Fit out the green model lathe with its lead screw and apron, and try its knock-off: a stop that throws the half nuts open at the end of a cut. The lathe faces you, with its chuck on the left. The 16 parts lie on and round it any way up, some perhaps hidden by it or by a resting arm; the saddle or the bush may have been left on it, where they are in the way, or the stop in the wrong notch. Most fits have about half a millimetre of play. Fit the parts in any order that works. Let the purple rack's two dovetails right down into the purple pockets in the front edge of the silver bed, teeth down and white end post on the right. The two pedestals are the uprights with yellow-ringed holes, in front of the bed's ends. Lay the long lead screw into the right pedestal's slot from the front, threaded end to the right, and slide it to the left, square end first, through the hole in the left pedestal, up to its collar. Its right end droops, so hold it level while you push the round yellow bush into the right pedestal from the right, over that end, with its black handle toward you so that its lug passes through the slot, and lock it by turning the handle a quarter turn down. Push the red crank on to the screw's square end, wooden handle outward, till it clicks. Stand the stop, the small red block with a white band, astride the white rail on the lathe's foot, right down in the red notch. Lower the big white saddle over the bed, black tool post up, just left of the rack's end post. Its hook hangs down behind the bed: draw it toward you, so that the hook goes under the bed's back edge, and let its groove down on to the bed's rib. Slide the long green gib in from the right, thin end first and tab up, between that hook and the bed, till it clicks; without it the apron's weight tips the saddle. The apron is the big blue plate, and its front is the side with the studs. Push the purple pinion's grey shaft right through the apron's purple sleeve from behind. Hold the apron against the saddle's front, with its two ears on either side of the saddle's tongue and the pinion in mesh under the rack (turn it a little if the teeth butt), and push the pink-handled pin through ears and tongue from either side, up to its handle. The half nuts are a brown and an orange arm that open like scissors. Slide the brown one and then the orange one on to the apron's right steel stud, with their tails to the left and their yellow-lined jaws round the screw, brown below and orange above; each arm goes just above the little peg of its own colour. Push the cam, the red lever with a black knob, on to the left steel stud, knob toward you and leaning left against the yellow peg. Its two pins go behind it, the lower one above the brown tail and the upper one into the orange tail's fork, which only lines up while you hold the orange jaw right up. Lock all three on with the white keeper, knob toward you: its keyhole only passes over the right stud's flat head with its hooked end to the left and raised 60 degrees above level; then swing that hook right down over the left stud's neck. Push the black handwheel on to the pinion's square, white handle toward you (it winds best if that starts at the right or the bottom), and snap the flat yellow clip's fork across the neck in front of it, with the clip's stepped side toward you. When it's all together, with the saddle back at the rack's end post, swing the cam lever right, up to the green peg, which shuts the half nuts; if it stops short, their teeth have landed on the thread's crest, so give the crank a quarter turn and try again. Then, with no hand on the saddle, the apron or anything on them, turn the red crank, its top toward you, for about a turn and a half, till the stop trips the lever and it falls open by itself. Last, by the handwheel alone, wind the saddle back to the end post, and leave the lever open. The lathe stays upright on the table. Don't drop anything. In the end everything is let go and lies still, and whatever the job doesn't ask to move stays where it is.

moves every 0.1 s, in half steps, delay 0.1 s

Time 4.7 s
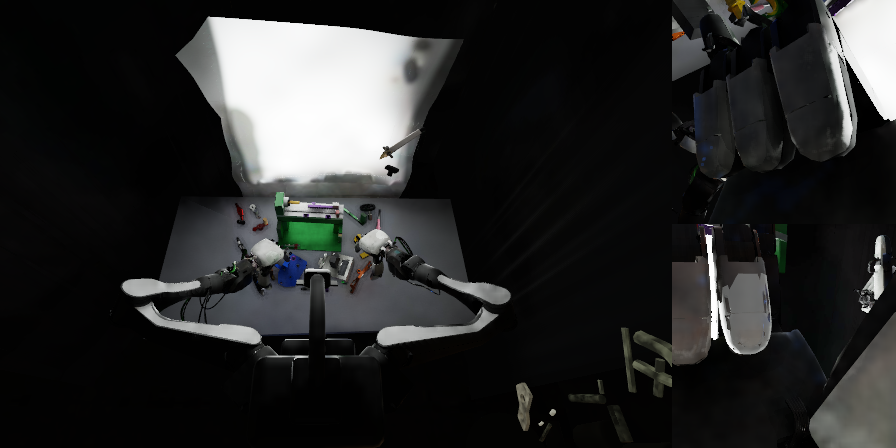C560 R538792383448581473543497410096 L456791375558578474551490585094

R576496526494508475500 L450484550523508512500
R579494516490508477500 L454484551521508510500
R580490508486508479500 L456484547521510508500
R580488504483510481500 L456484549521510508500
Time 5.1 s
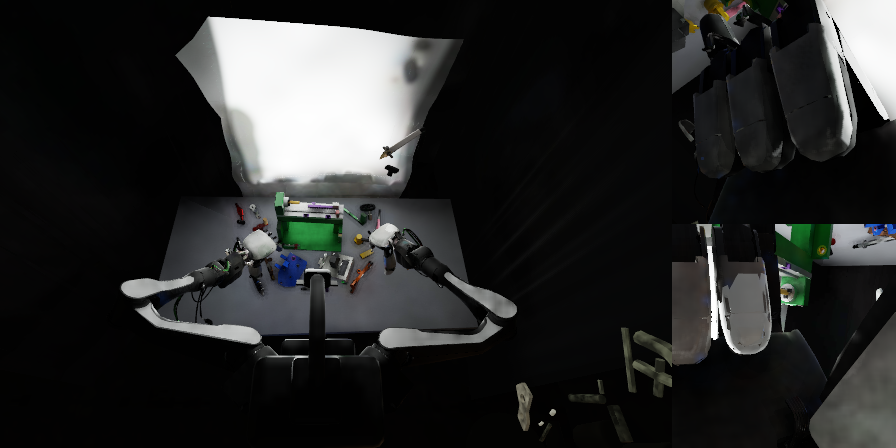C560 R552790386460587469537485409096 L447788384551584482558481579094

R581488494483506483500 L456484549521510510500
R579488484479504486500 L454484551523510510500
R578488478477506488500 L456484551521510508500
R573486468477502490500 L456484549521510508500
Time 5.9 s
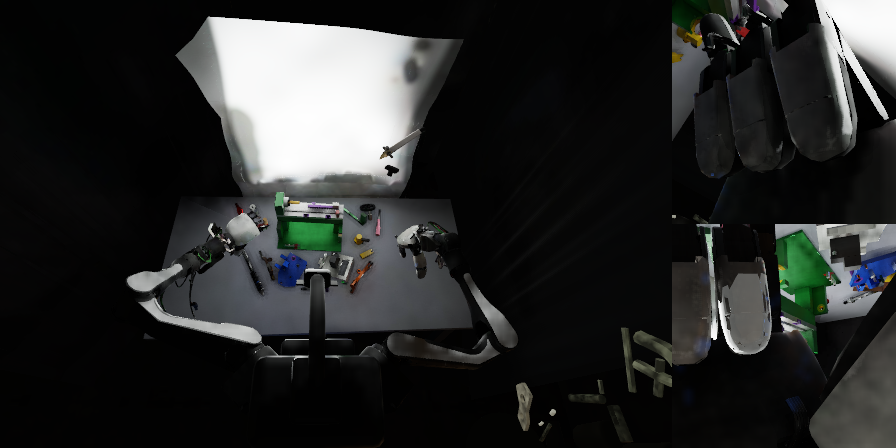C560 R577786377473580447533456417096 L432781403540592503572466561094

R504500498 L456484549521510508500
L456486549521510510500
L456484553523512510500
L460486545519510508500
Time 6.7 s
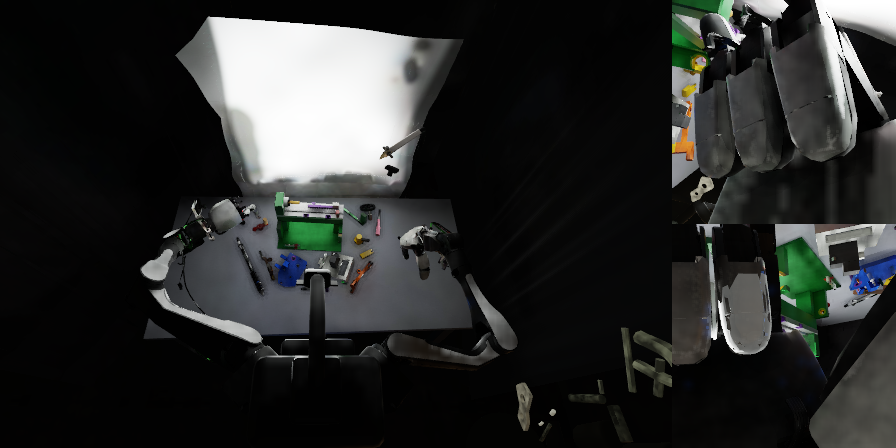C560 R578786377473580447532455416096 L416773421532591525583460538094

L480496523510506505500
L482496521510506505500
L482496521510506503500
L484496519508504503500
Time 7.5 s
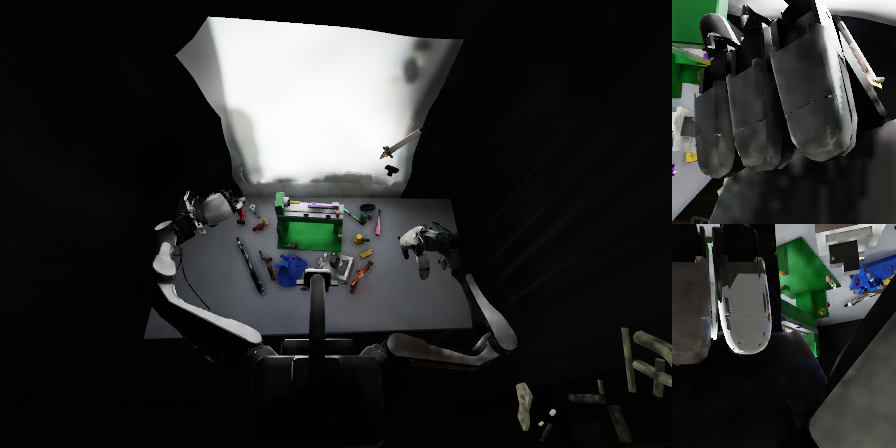C560 R578786377473580447532455416096 L411771428531589533587459528094

L491498511504502502500
L493500508
hold
hold
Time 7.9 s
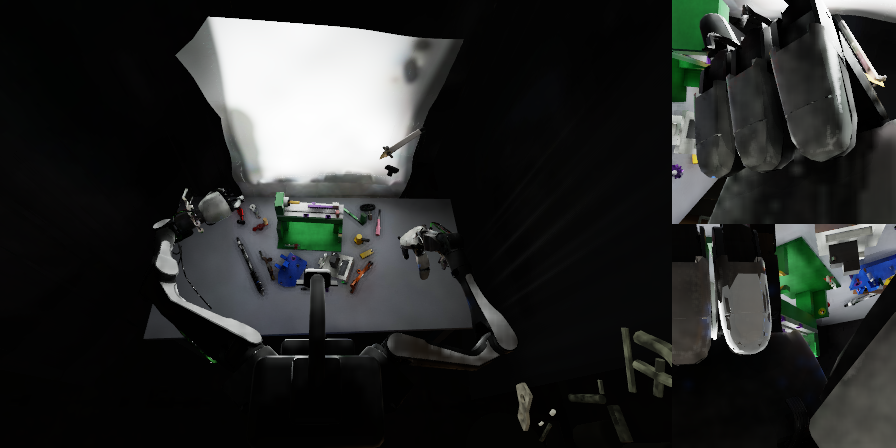C560 R578786377473580447532455416096 L409771429530589535587460527094

hold
hold
L525492514500500498500
L548482532502498494500
L563474543505494490500
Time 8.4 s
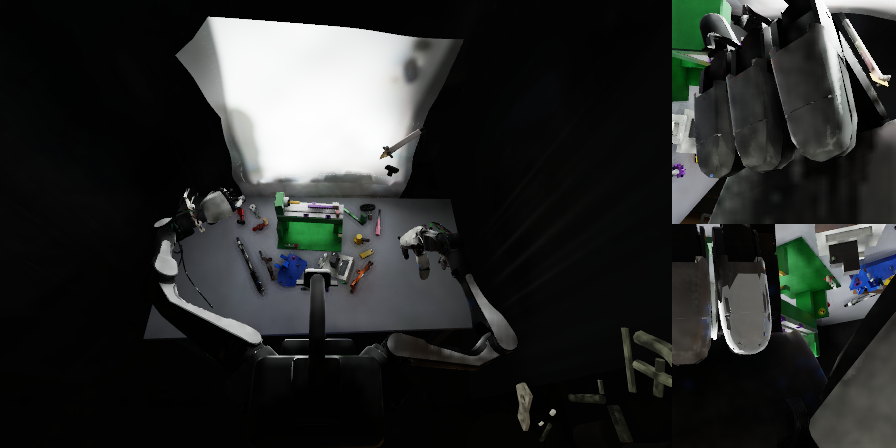C560 R578786377473580447532455416096 L413770432530589535587459527094

L548482530503496492500
L555470538505494490493
L568452553509492491493
L579432564513486489487
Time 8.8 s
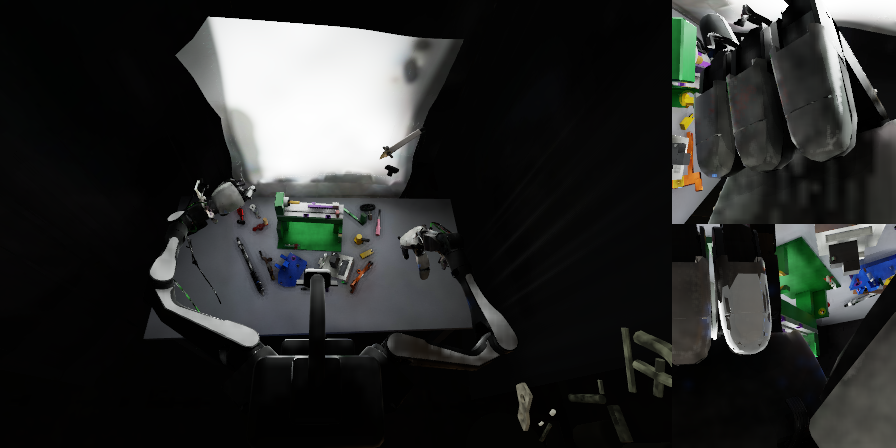C560 R578786377473580447532455416096 L422764440533586540584454530091

L581426565515486489489
L582424561513484489483
L580424558513482489487
L588430551509482489479
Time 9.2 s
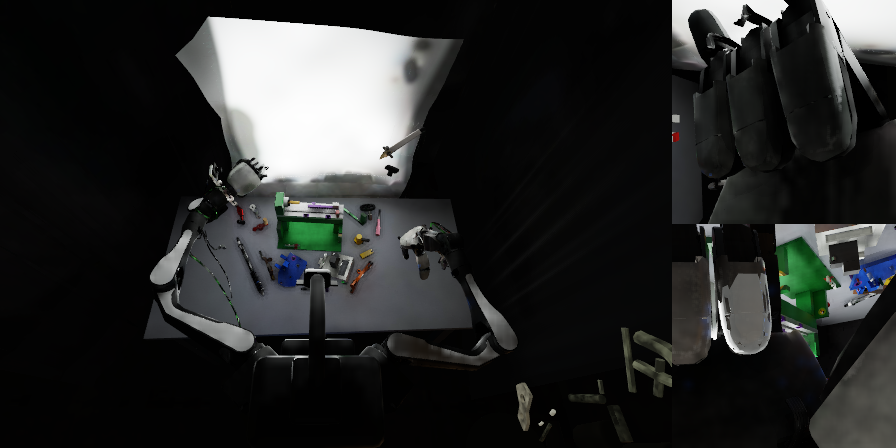C560 R578786377473580447532455416096 L436749453532579552577446535073

L599436548503482488485
L600464532496486494477
L599488518490490499482
L594504509488492501490
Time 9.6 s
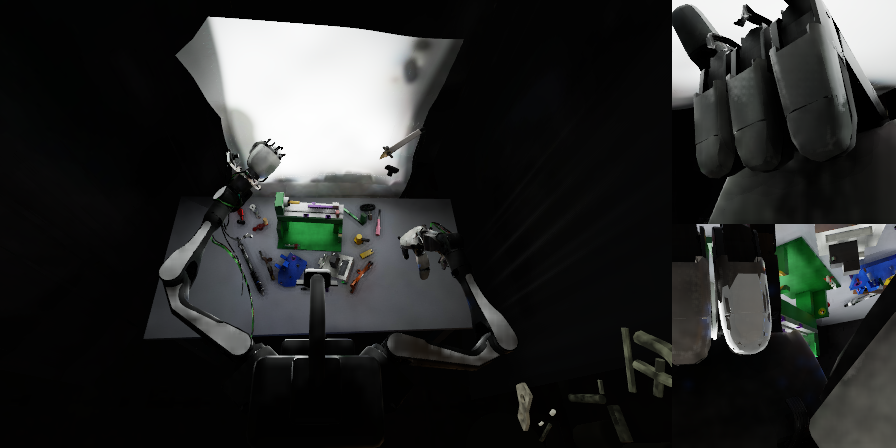C560 R578786377473580447532455416096 L452741460529578556569443544046

L586518501486494503485
L583530490483498507488
L581538486483500509492
L555526490490502505500
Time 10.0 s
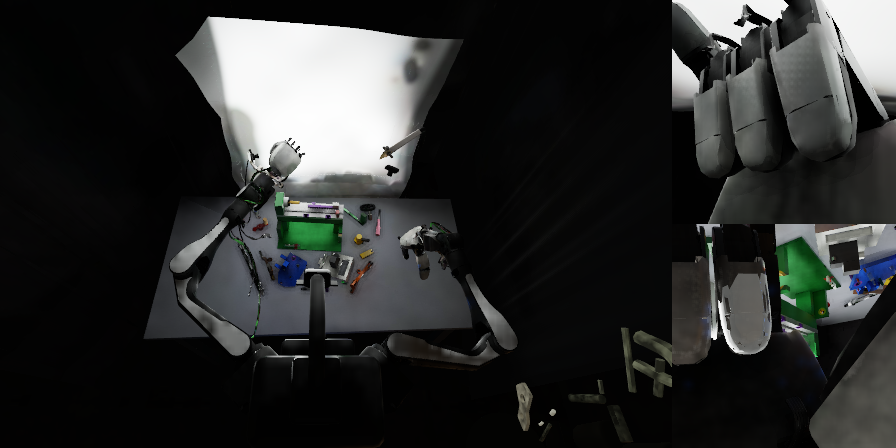C560 R578786377473580447532455416096 L466745460523584549569450552033

L551532484488504505495
L550542480485502509495
L556550476483504513500
L550536480487506509500
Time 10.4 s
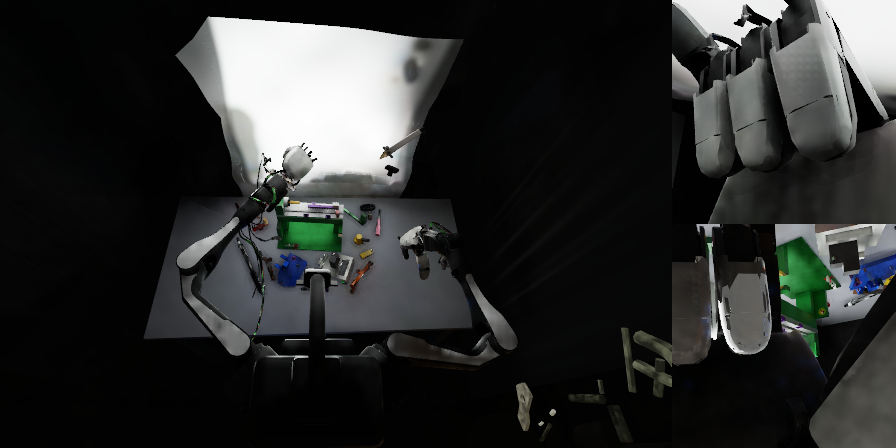C560 R578786377473580447532455416096 L474752457520589541572458556029

L548534478491506509500
L548540474489506511500
L557550466485506513500
L544536475489506509500
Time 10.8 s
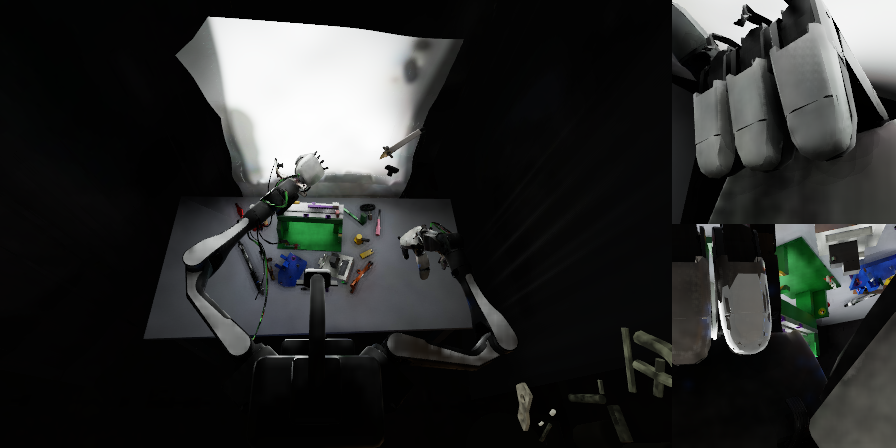C560 R578786377473580447532455416096 L483759453514593534576468556029

L544532471489508509500
L545538467487508511500
L551546460485510513500
L543532469489510509500
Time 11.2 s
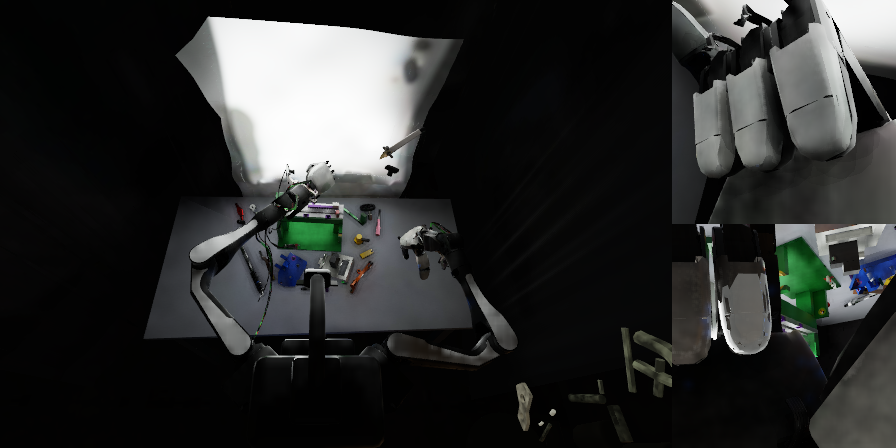C560 R578786377473580447532455416096 L491765448509596527581477554029

L543530467491510509500
L545534461489510511500
L547538458489512515500
L541530463491510511500
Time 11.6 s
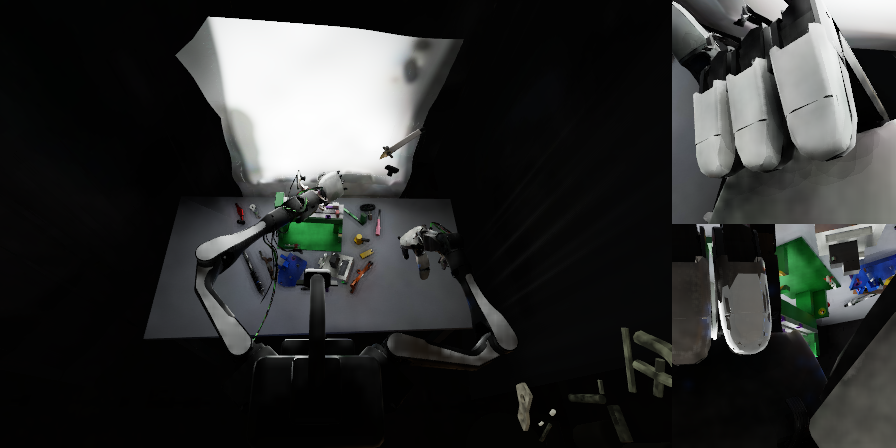C560 R578786377473580447532455416096 L498771442502598521586487550029

L535520469495510510500
L530514472497510510500
L526514474497508508500
L526514476498508506500
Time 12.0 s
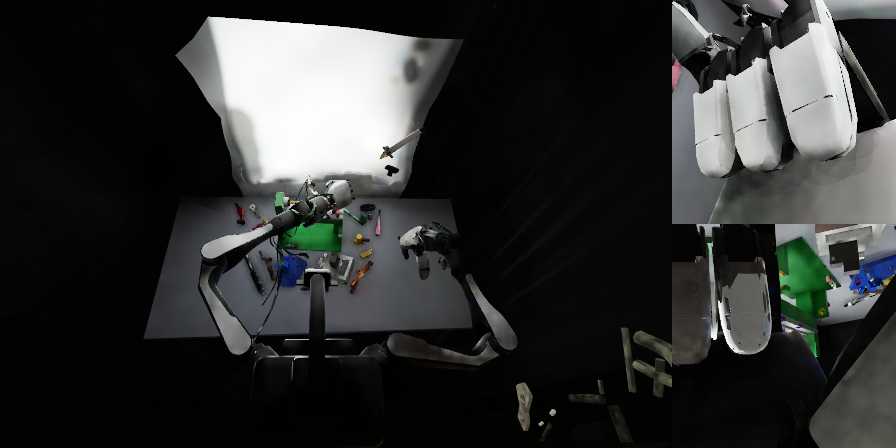C560 R578786377473580447532455416096 L504774437498598518589493546029

L522512480498506506500
L515510483498504506500
L513508485498504506500
L513508485498504504500
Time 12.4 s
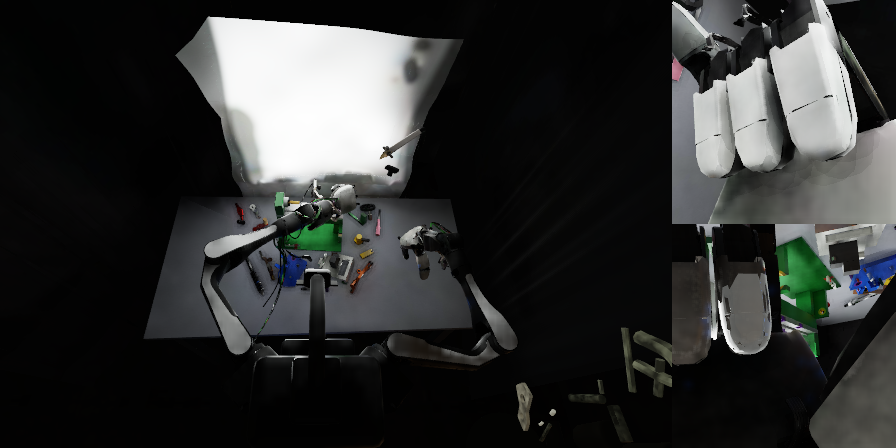C560 R578786377473580447532455416096 L507776434495598517590497543029

L513506487498504504500
L513506487498504504500
L509504491
L504504494
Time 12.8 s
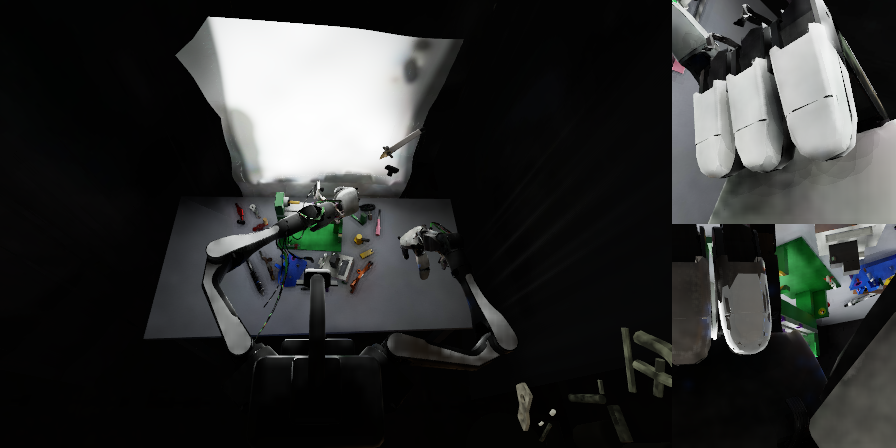C560 R578786377473580447532455416096 L509777433494598516591499541029

L500502496
L500502496
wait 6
L500518502
L500532502
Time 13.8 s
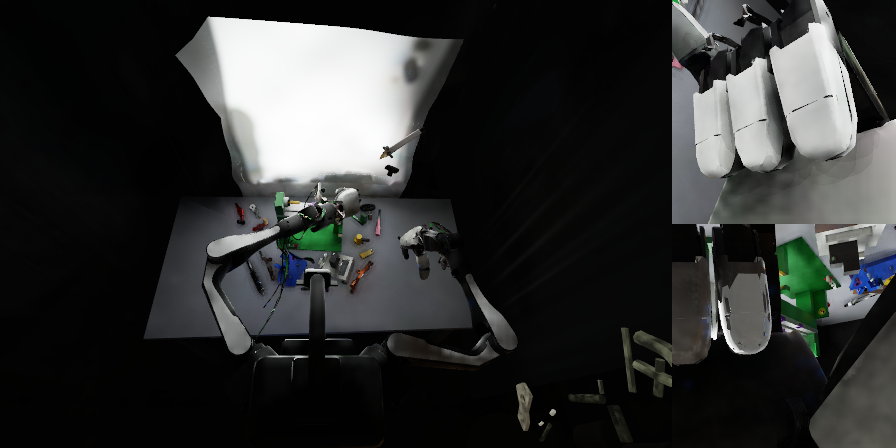C560 R578786377473580447532455416096 L509777432493598516591499541029

L500538502
L498532504
L500522504
L500518504
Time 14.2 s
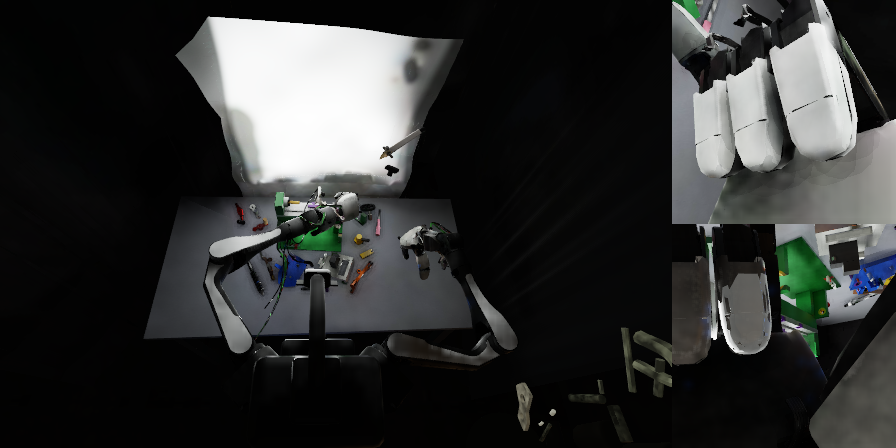C560 R578786377473580447532455416096 L509784432493599516591500541029

L502516502
L502514502
L502514502
L500514502
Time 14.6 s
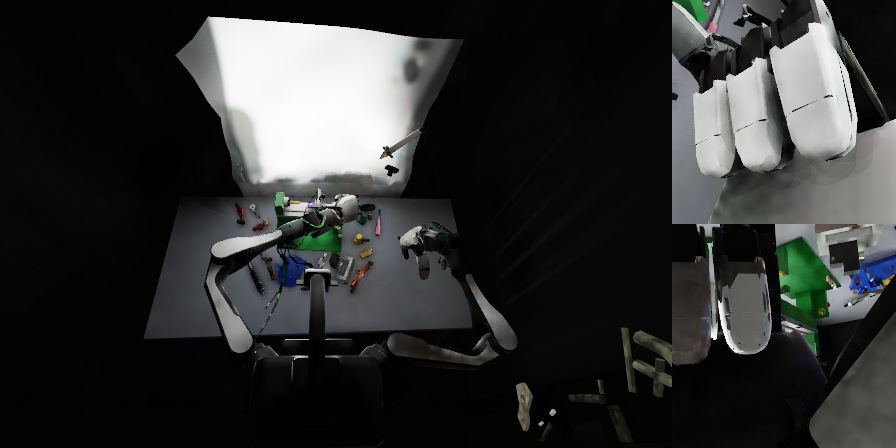C560 R578786377473580447532455416096 L509787432493598516591500541029

L500510502
L500504502
hold
hold
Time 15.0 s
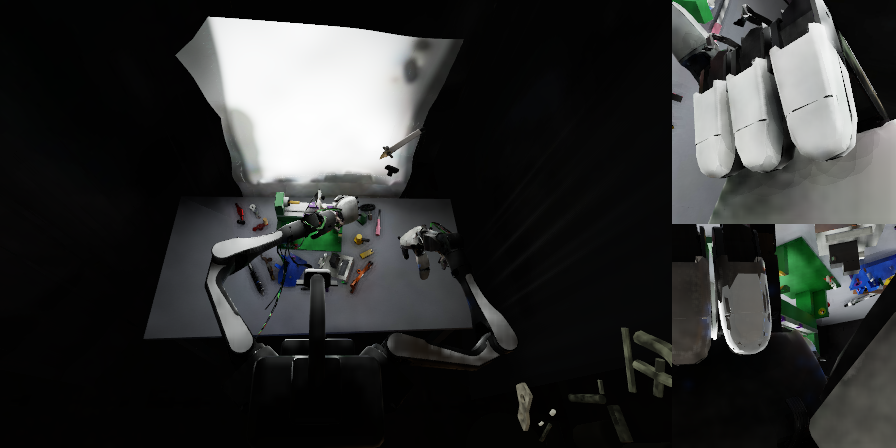C560 R578786377473580447532455416096 L509788432493598516591500541029

hold
L500500502502500500473
L500500502502500500473
L500500500500500500485
L502500498500500500493
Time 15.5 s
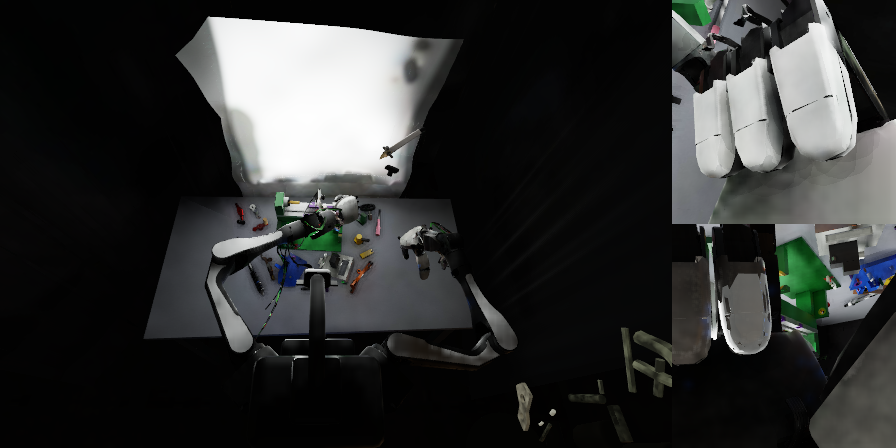C560 R578786377473580447532455416096 L509788432493598517591500541011

L500500500500500500493
L500500500500500500493
hold
hold
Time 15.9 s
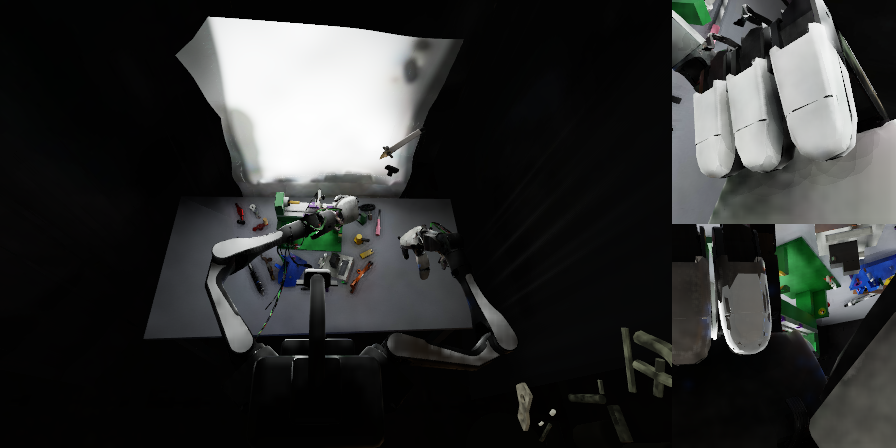C560 R578786377473580447532455416096 L509788432493598517591500541011

hold
hold
R471500506501502512500 L500484500
R441500513504502522500 L498466500
R434502519504502524500 L496458500
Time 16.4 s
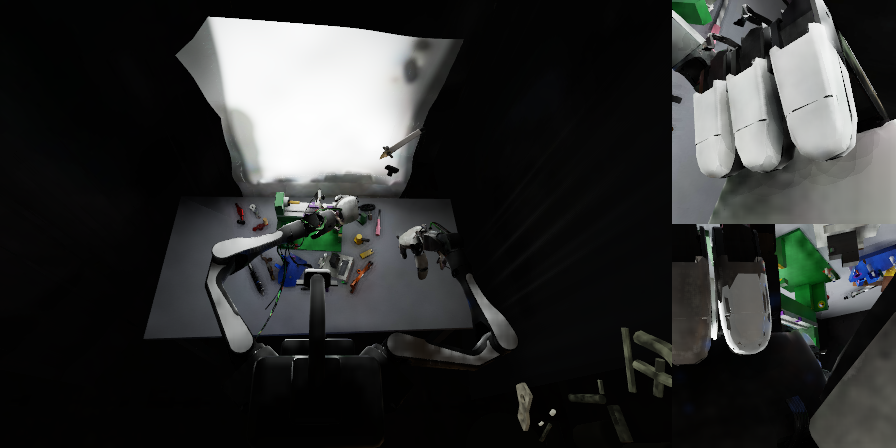C560 R573786378466578448534459416096 L509787432492598516591501541011

R432500519504506524500 L487460485504502498493
R430500517504510524500 L478470468504504498493
R439500513504508520500 L477478464504504498493
R443500512504508520500 L465500459504506498493
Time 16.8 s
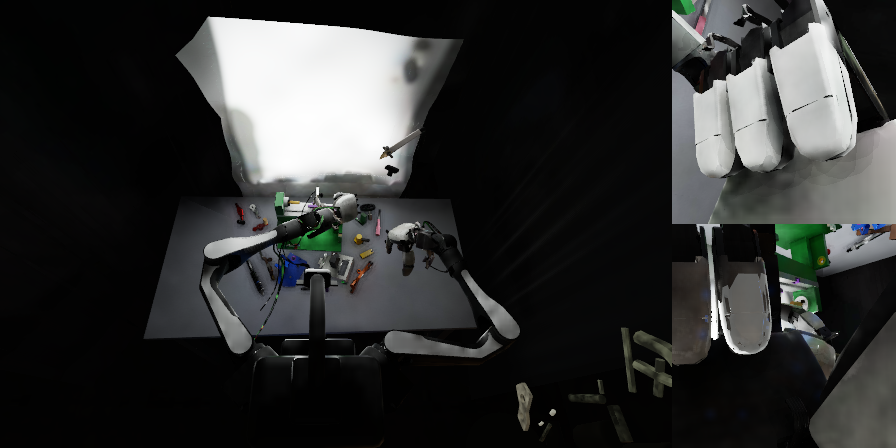C560 R559785381450572452536467413096 L507780428495598518592497540011

R443500512504512520500 L456520450504510498493
R443500512502514520500 L446534444502512498493
R461502507501508512500 L461524463502508498493
R461502505501508512500 L460522471502510500493
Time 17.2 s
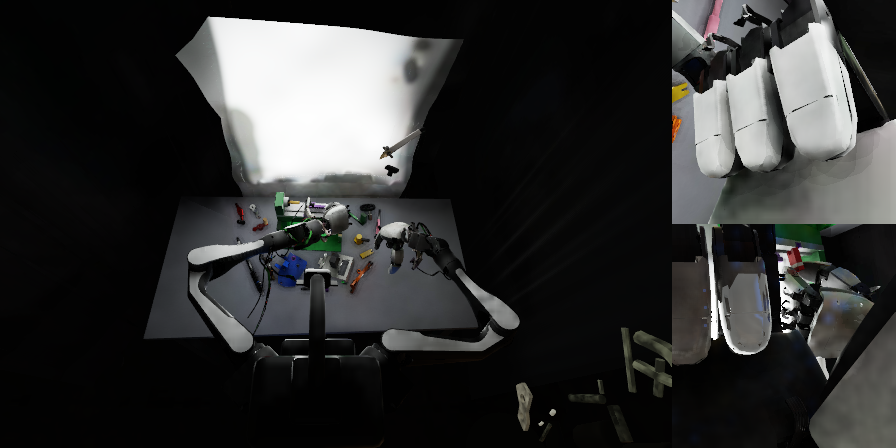C560 R549785383437565458533474409096 L499785419497598520594496534011

R453500506501514516500 L454528468504514500493
R445502508501516518500 L445540462500514498493
R442504503501516518500 L434548473500514502493
R444506502499518518500 L431544487502516502493
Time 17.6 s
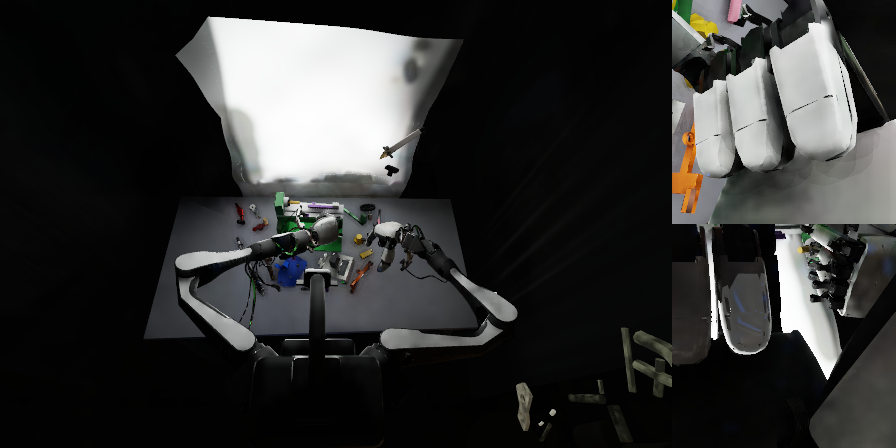C560 R540784385424556467525478406096 L491791413500597522597494524011

R444506500499518518500 L430542495504516502493
R464504497499510510500 L450528500502508502493
R460504493497510510500 L451532506500510502493
R450504492497516514500 L451540508500516502493
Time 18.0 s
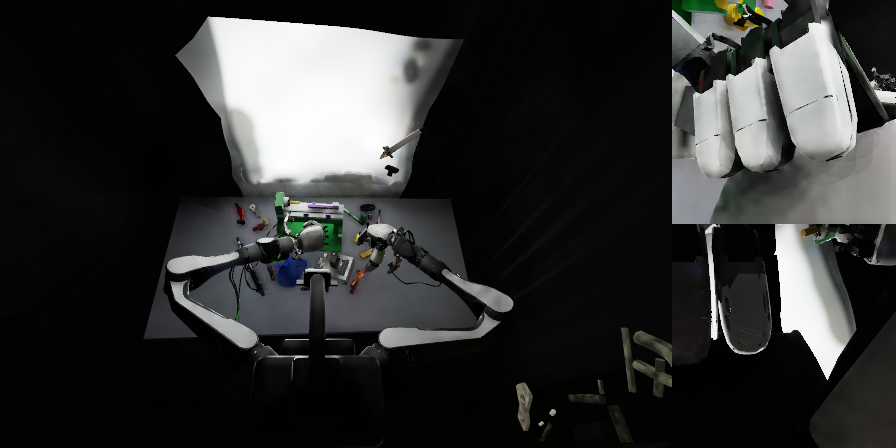C560 R532785385417549474517479404096 L482797412502597524599495514011

R443506489497520516500 L441552509500518504493
R433508481493518515500 L437558513496518506493
R430508474491518515500 L445562512491518507493
R430504474491518515500 L453560510491518507493
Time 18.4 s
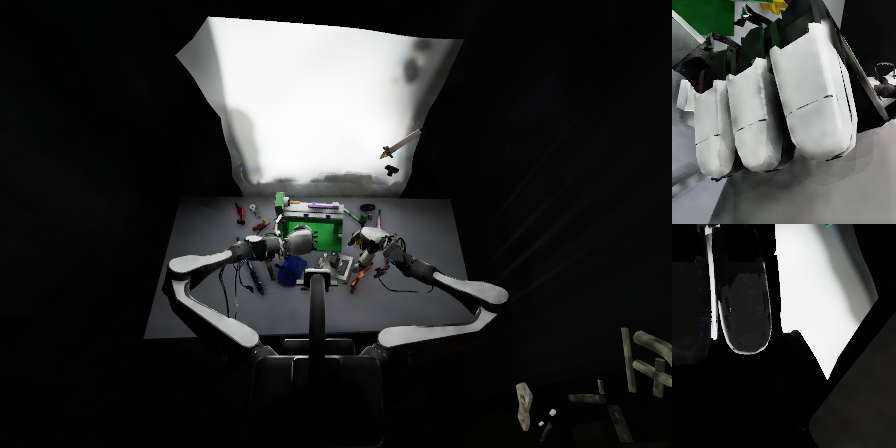C560 R520786384408538486505476403096 L471808413502598520600498501011

R428504470487516515500 L473536506496512506493
R424502468485516515500 L490514505
R428500468485514513500
R426502466481514513500
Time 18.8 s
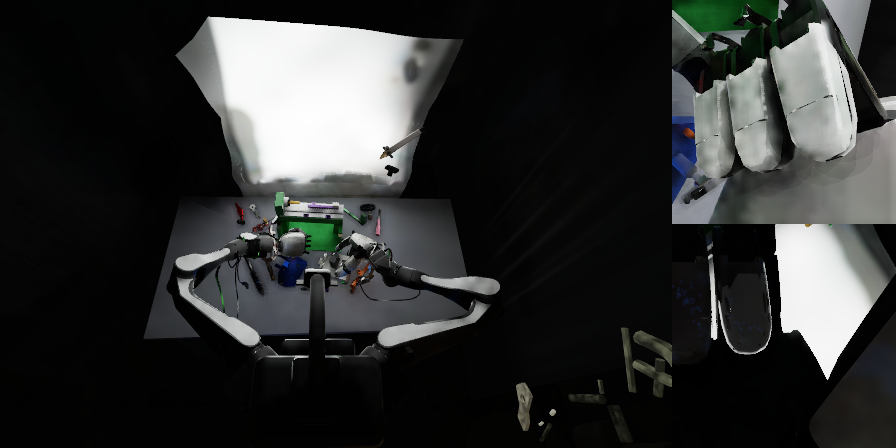C560 R508786379404528495495467406096 L468814413500598518600501495011

R424506466477516514500
R442506473483510509500
R446512476477508506500
R446518478469514506500
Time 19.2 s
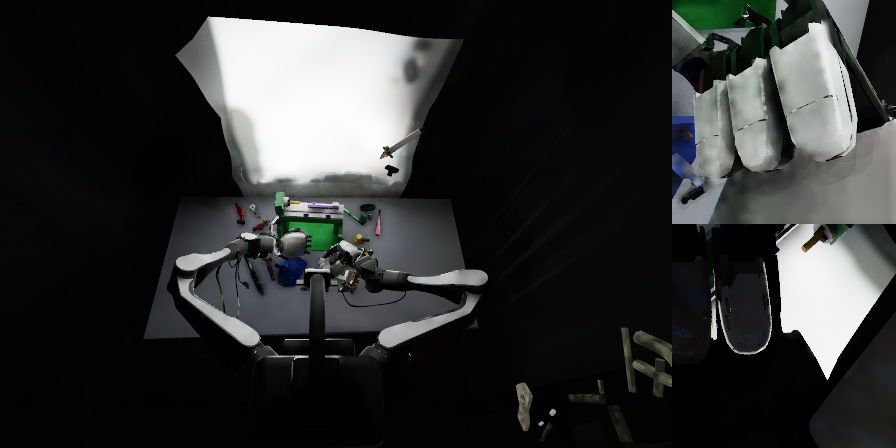C560 R496788373402521501489452413096 L468813413500598518600501495011

R440524475465516505500
R442528473466514503500
R446530472464512499500
R450530472464510497500
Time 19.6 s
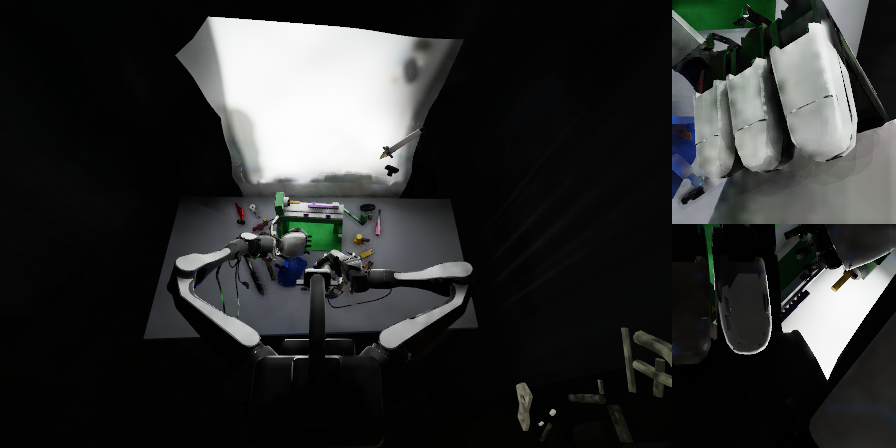C560 R486793368402520507481431430096 L468813414500598518600501495011

R467518485480506498500
R475516486482504499500
R477518482478508496500
R477520484478508496500
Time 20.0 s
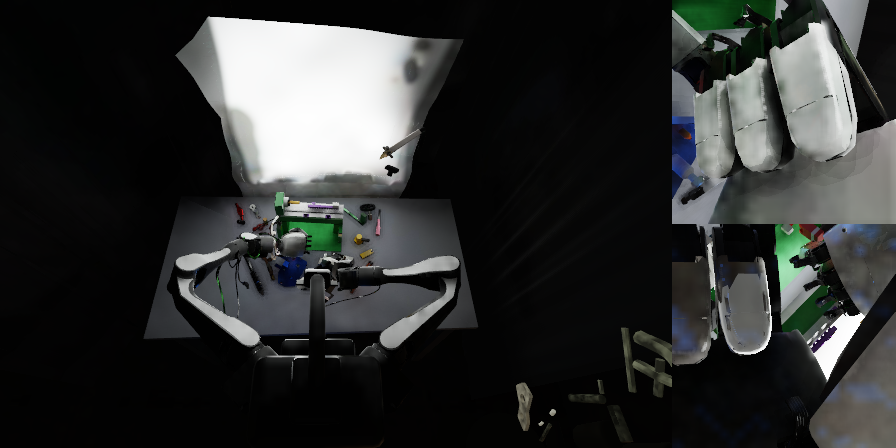C560 R481797364403523509476421444096 L468813414500598518600501495011

R481510488488502499500
R487508493490502497500
R487508491488504497500
R489510491488504497500
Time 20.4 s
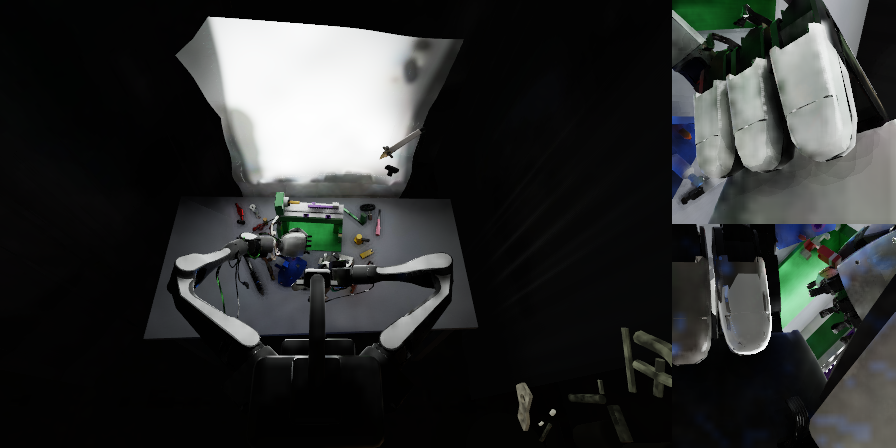C560 R478799362404525509474416453096 L468813414500598518600501495011

R489508489490502499500
R491506491492502497500
R491506491490502497500
R489508491490502499500
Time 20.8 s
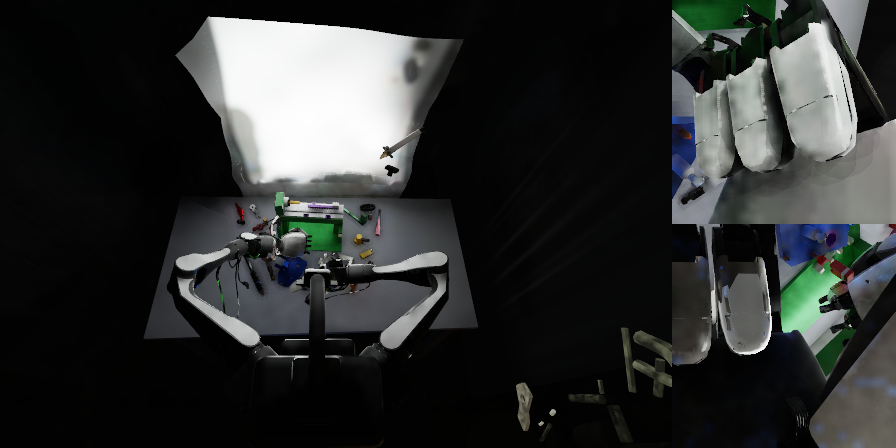C560 R476800359404527509472413459096 L468813414500598518600501495011

R492506495
R498502500
hold
hold
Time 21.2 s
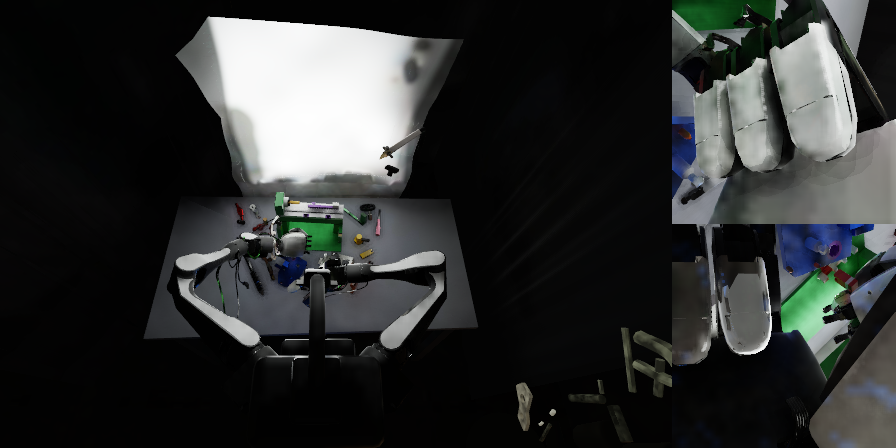C560 R475801359404527508472412461096 L468813414500598518600501495011

L502504502494498498493
L504508506490496497493
L505508508492498497493
L504504506
hold
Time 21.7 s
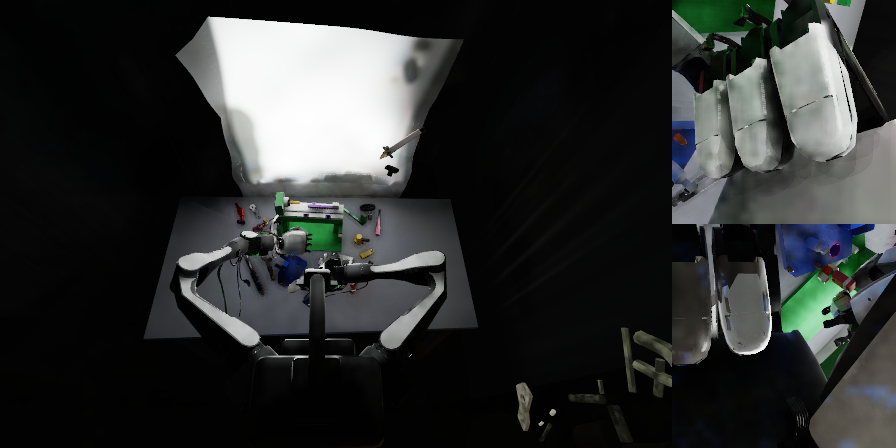C560 R475801359404527509472412461096 L469815414502599512600499497010

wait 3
L500506500500498502493
L498512500498498504493
L500510500
L502506502
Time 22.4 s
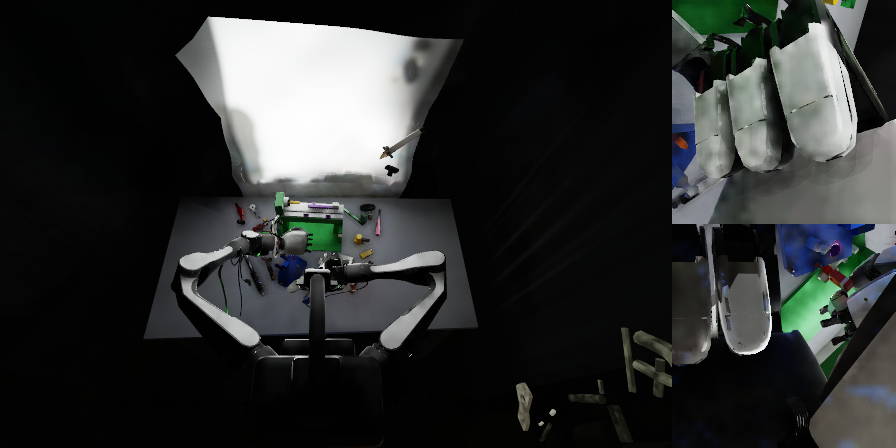C560 R475801359404527509472412461096 L469816415501599512600500497010

L500504500
L500504498
L498502498
L496502496
L498504496
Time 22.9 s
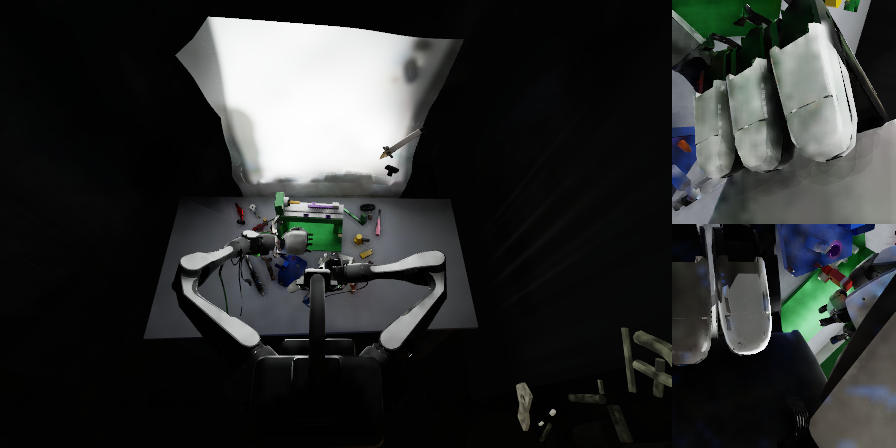C560 R475801359404527509472412461096 L469816415500599512600500498010

L498504498
L500504500
L502504502
L502508500
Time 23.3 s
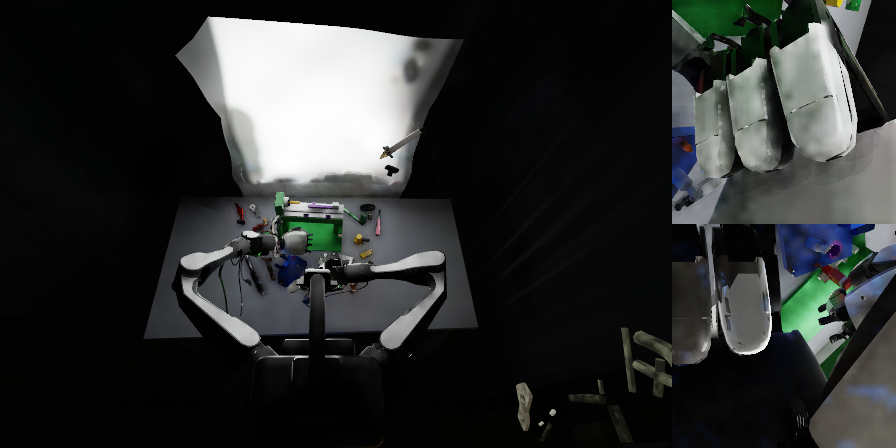C560 R475801359404527509472412461096 L469816415500599512600500498010

L502510500
L502508498
L502504500
L496502500
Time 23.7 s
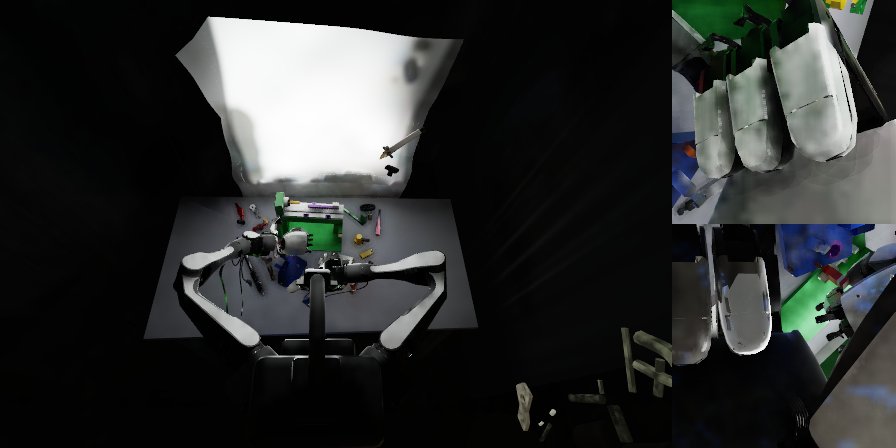C560 R475801359404527509472412461096 L469817415500599512600500498010

L492502501
L494504498
L494504496
L496504494
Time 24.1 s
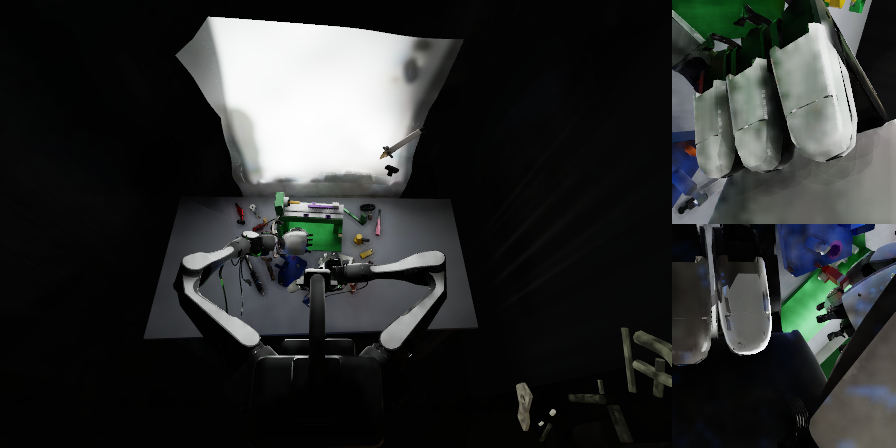C560 R475801359404527509472412461096 L469817415501599512600499498010

L498504494
L502504496
L506504496
L506502498
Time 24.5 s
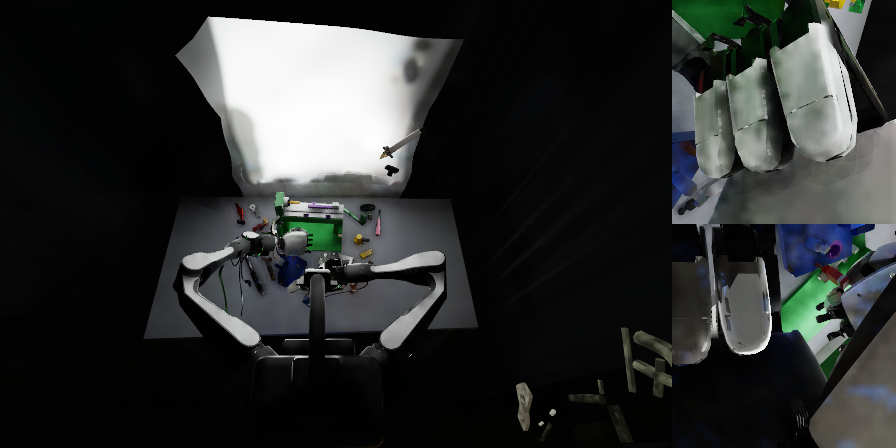C560 R475801359404527509472412461096 L469817415501599512600500498010

L504502500500502500494
L500504498
L498506498
L498510498
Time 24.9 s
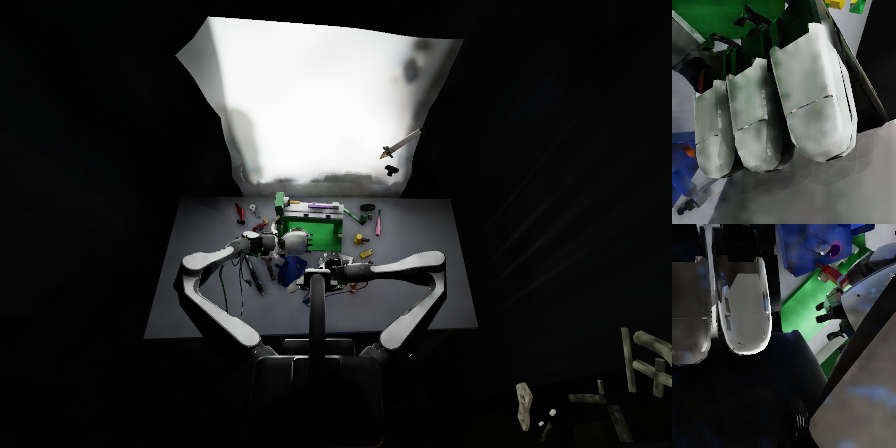C560 R475801359404527509472412461096 L469817415501599512600499498010

L500514496
L502514496
L502512494
L500510494
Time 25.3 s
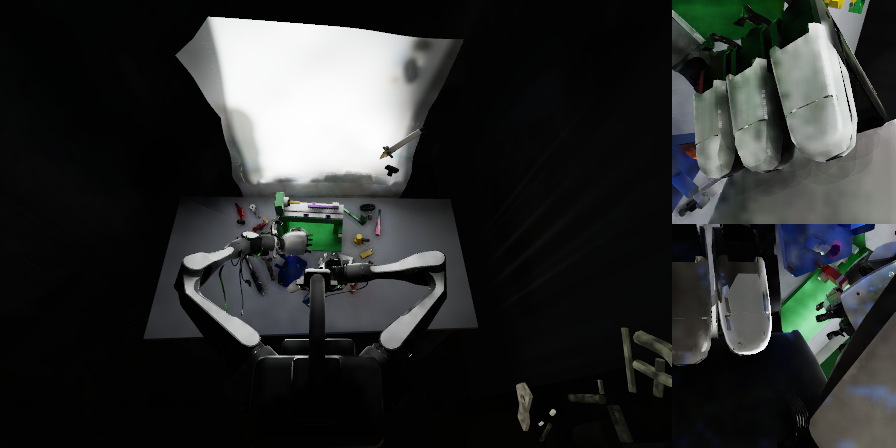C560 R475801359404527509472412461096 L469818415502599512600499497010

L500510494
L500510494
L500510494
L500508496
L500508496
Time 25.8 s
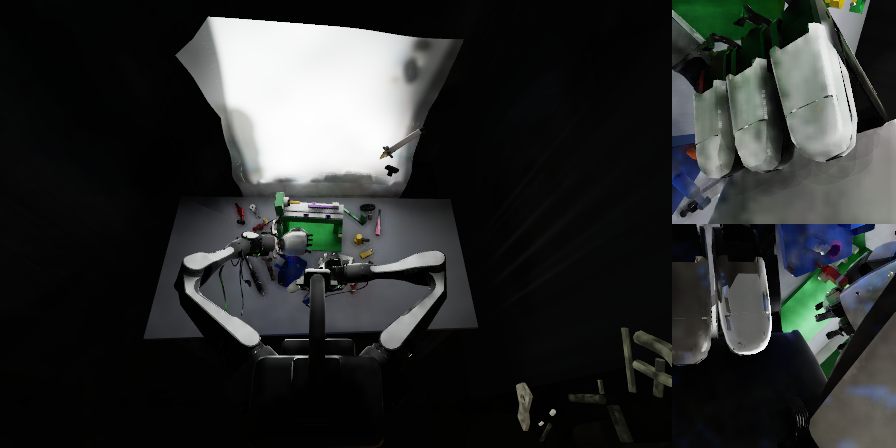C560 R475801359404527509472412461096 L469818415501599513600499497010

L500506496
L500506496
L498504496
L498504498
L498504498
L498504498
L498504498
L498502498
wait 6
L498500498
L496498496502498500494
L500498496
L502498496
L504496498
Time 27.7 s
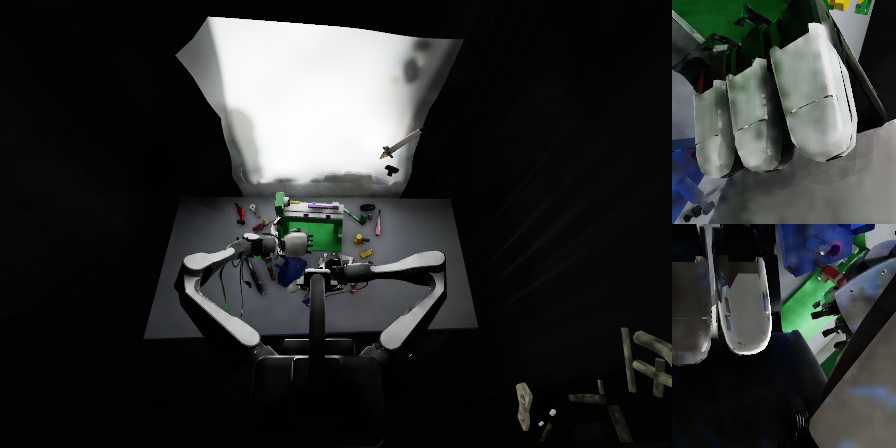C560 R475801359404527509472412461096 L469819415500599514600500498010

L504494500
L502494502
L502496504
L496496504
